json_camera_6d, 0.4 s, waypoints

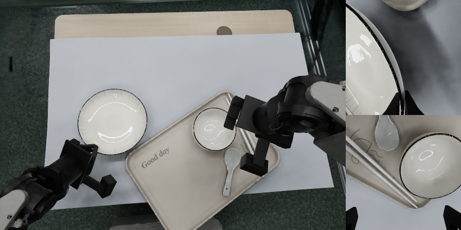R 172 28 532, -7 21 97, -93 -36 1, 88. L -202 87 600, 23 -28 93, -44 82 36, 5. Camera 671, 7 -22 -97
{"right": {"position": [0.172, 0.028, 0.532], "rotation": [-0.349, 0.910, -0.224, -0.935, -0.355, 0.010], "gripper": 0.088}, "left": {"position": [-0.202, 0.087, 0.600], "rotation": [0.867, 0.495, -0.065, -0.443, 0.823, 0.356], "gripper": 0.005}}

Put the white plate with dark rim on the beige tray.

{"right": {"position": [0.172, 0.029, 0.533], "rotation": [-0.351, 0.910, -0.220, -0.934, -0.357, 0.016], "gripper": 0.090}, "left": {"position": [-0.197, 0.077, 0.583], "rotation": [0.864, 0.500, -0.061, -0.443, 0.812, 0.380], "gripper": 0.000}}
